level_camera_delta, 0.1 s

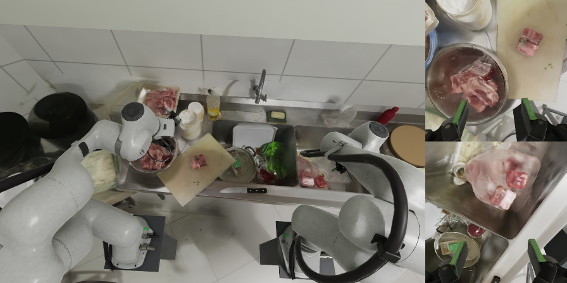R 528 1029 423, -6 100 7, 42 9 -90, 86. L -219 918 469, 7 98 20, 72 9 -69, 76. Camera 1473, -1 89 46, 100 1 0

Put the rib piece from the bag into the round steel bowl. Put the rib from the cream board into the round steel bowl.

R515549508492523509499 L547527507493517503499
